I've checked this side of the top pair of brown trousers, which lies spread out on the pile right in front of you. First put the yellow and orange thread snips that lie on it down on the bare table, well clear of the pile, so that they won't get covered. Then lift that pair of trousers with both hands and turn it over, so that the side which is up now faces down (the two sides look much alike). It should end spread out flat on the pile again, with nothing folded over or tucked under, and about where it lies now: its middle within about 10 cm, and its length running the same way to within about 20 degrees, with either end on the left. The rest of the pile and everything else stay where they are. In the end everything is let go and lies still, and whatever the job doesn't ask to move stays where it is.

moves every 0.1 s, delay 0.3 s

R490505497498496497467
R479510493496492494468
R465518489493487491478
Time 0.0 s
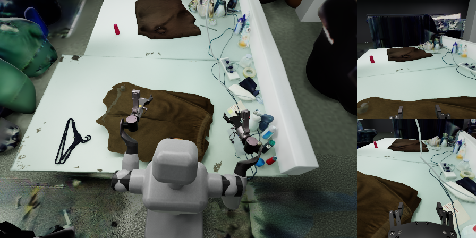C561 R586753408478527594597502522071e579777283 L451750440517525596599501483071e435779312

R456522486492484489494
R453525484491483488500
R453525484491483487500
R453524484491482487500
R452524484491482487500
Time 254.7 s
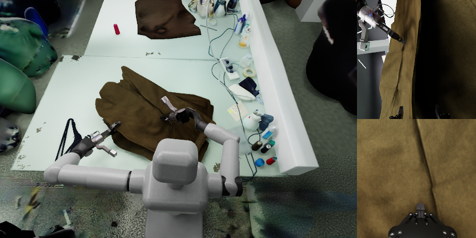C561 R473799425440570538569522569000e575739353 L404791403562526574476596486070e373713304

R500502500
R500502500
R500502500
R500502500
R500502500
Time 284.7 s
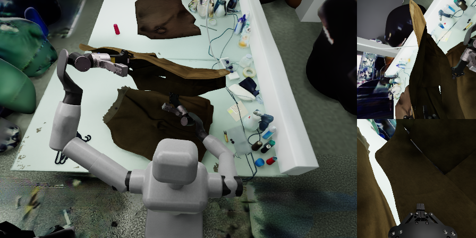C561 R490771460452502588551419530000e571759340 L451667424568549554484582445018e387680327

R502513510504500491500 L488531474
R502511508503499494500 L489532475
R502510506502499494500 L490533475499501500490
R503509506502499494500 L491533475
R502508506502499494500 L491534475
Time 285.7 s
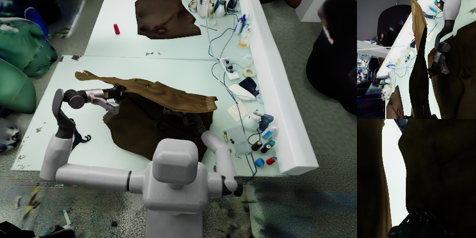C561 R492784467451506587527406522000e565754345 L440695401567552553481581445018e373704304

R501502503 L499520487
R501501503501500498500 L500516490499502499490
R500500502 L501512493499503499490
R500499502 L503510495498502499490
R500498502 L504507497
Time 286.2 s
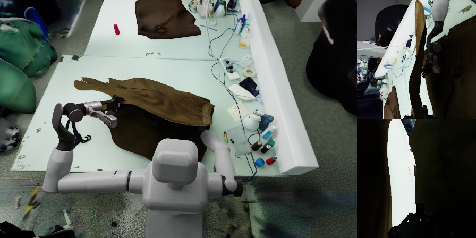C561 R493787468450507586520404520000e564754346 L436705393567552553480581445018e373714295

R500498501 L504505497
R500497501 L504504498
R500497501 L504504498
R500498501 L504504498
L504504498
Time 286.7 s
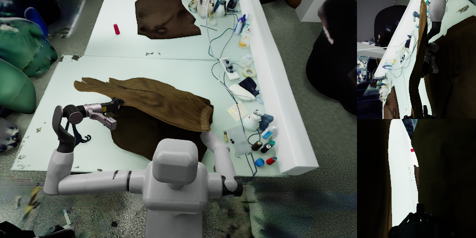C561 R493788468450507586519404519000e563753347 L436707391567552552480581445018e373716293

L504502499
L502501499
hold
hold
hold
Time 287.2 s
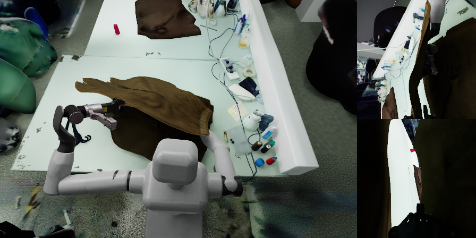C561 R493787468450507586519404519000e563753347 L436708391568552551480581444018e373716293

hold
hold
hold
hold
R503500494 L500503499
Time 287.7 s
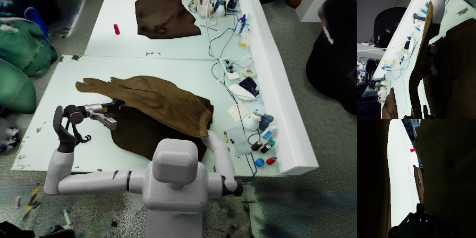C561 R493787468450507586519404519000e564753346 L436708391568552551480581445018e373717293

R506501487 L500506498
R512504476 L499511497
R515505469 L497515497
R517506466 L497517497
R516506466 L497516496
R519505462 L497515497
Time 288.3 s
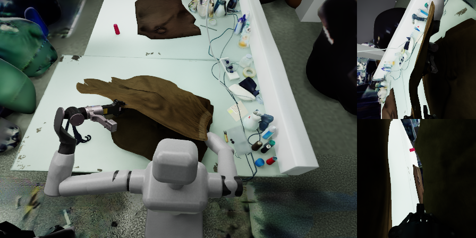C561 R496786462451506587520404518000e571756343 L437711390569552551480581445018e373718291

R522505458498500501500 L498514497e501501487
R524505456498500502500 L498514497500500500490e501499487
R525505456498500502500 L498514496
R526506457497500502500 L498513496
R527505458497500502500 L497512497501499500490
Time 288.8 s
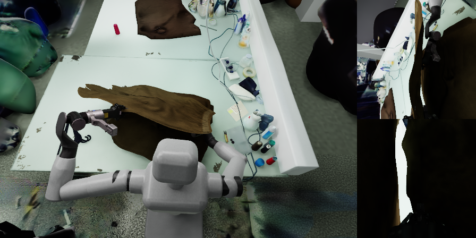C561 R506788444451507587520404519000e590759331 L436717388569551551480581445018e374721287

R530505457497500502500e531494461 L497512497
R534505456496501503500e530491459 L498512497
R539506455494502505500 L498512497e501496489
R541506455493502506500 L498512497e502495488
R542506456493502506500 L498512496500500500490
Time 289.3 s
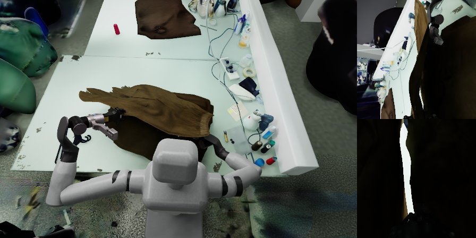C561 R520789424451508587524406523000e606756315 L435723386569550552480582446017e375723282

R543506456493502506500 L498512496
R544505457492502507500 L498514496501500499490
R545504458492502508500 L498516495
R548501461490503512500 L497520493501499499490e505498482
R550500464487504516500 L497522493502499499490e506497480
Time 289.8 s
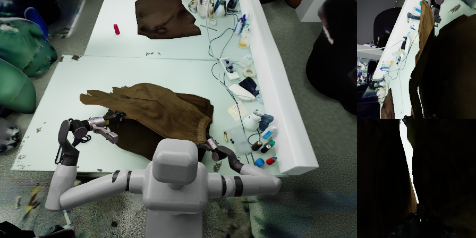C561 R541790404453512588536412531000e621742298 L434728384569550552480583447017e376723277

R551499466486505517500 L496526491501499500490
R551498467486505517500 L496527490501500499490
R542499472489504514500 L497523491501500499490
R535500477491503511500 L498519493501500499490
R525501483493502508500 L499514495e502491490
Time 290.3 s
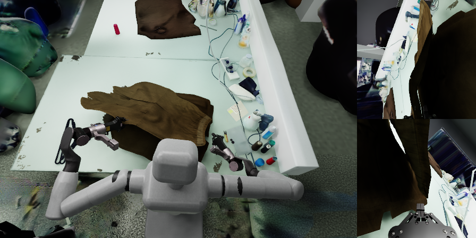C561 R568788385456517588563436544000e629717289 L433739381570546555482586452017e379724268

R519502487494501505500 L499511496e501487492
R511502491496501503500 L499509497
R507502493497501502500 L499505498500500500490
R503501496 L499503499
R500501497 L500503500e500495498
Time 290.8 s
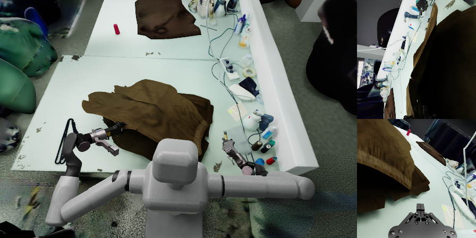C561 R580787378457520588573450547000e630705289 L432745378570545555483586452017e381723264

R499501498 L500502500e499494499
R499501498
R499501498
R499501498
R499501498
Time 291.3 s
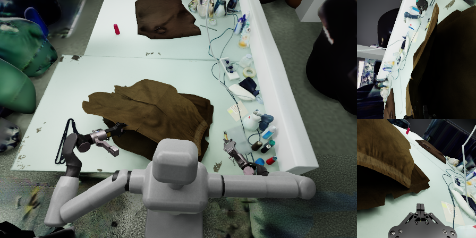C561 R581787377458521588574451547000e630704289 L432745378571544556483587453017e381722263

hold
hold
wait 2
L499509498502500499490
L498518495503500499490
L496533491504499498490
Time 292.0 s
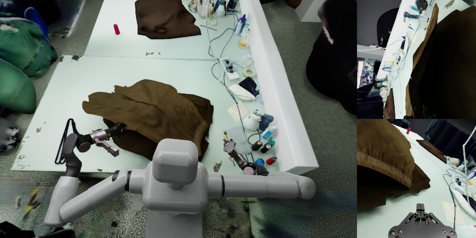C561 R581787377458521588574452547000e630704289 L432746378571544555483586453017e381721263

L496542490506499497490e502481490
L495551486504499496490
L495552485503500496490
L496547487504500496490
L497543490505499496490e495501509
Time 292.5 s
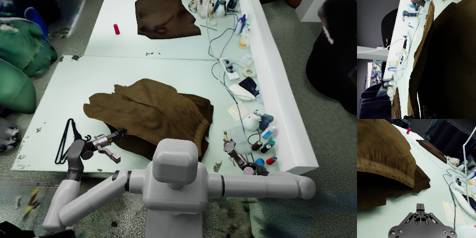C561 R581787377457521588574452547000e630704289 L431761375571536560484592463017e382719260

L499539492504499497490e492497515
L498541492503500498490
L498540493503500498490
L498539495504500499490e475471564
L499532496504500499490e472458582
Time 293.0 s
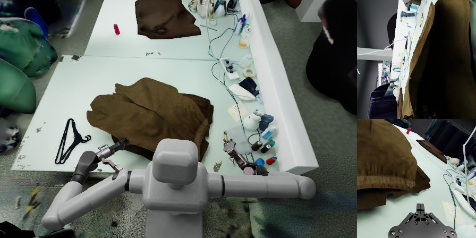C561 R581787377457521588574452547000e630704289 L429780370573527563489595472017e381718264

L505537488500503501490e483474578
L503531487
L501523491498501501490
L499515493
L499512494499500501490
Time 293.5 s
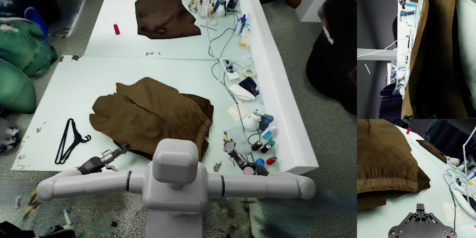C561 R581787377457521588574452547000e630704289 L429794369573519565492598481017e373711290

L498508495499500501540e500501509
L498507496498500501540
L498505497498500500535
L499504498499500500515
L499504498
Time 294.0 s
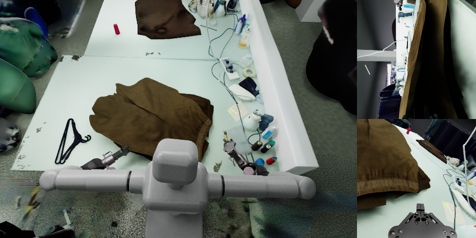C561 R581787377457521588574452547000e630704289 L429797368574519565492598481031e373711297

L499504498
L499503498
L499502499
hold
hold
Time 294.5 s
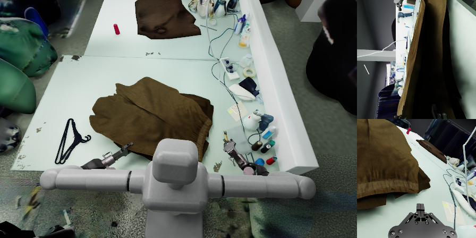C561 R581787377457521588574452547000e630704289 L429798368574519565492598480056e373711297

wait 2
L492499493501500501500
L484499487
L470500476502500503500
L463499469503500504500
L458500466502499504500
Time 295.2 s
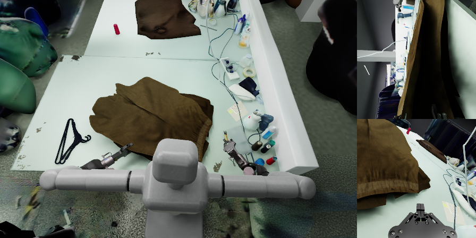C561 R581787377457521588574452547000e630704289 L427798366574519565491598481056e373710296

L459499466502500503500e500490499
L465500472501500503500e500492508
L473504475500501503500
L482502483
L488500491501500502500
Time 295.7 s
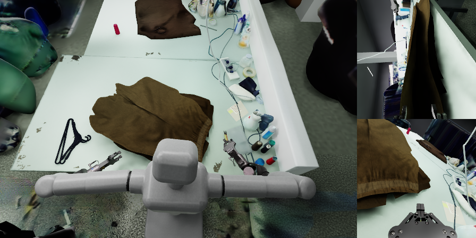C561 R581787377457521588574452547000e630704289 L409796352573519566486598487056e373707289

L494497500
L498498501
hold
hold
hold
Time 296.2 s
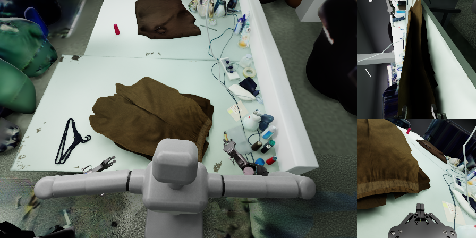C561 R581787377457521588574452547000e630704289 L403797345573521565483598487056e373707288

hold
R500500500500500500540
R500500500500500500540
R500500500500500500540
R500500500500500500540
R500500500500500500530
R500500500500500500518
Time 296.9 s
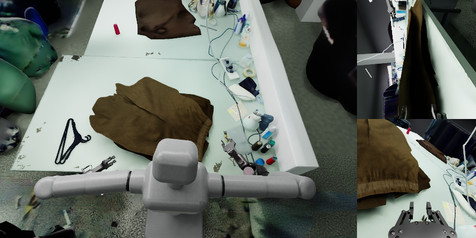C561 R581787377457521588574452547033e630704289 L403797345573521565483598487056e373707288

R500500500500500500505
hold
hold
hold
hold
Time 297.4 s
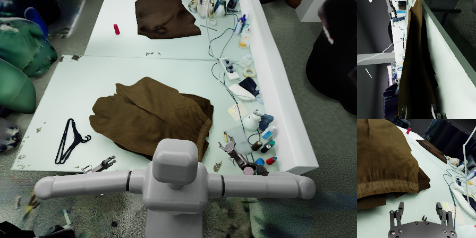C561 R581787377457521588574452547069e630704289 L403797345573521565483598487056e373707288

hold
hold
hold
hold
hold
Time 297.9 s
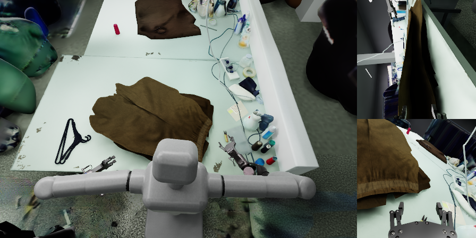C561 R581787377457521588574452547069e630704289 L403797345573521565483598487056e373707288

hold
hold
hold
hold
hold
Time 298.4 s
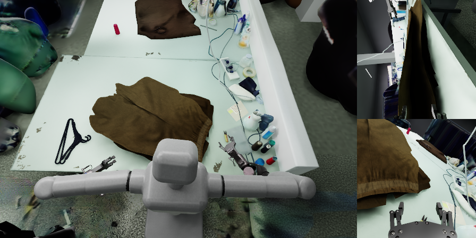C561 R581787377457521588574452547069e630704289 L403797345573521565483598487056e373707288

done
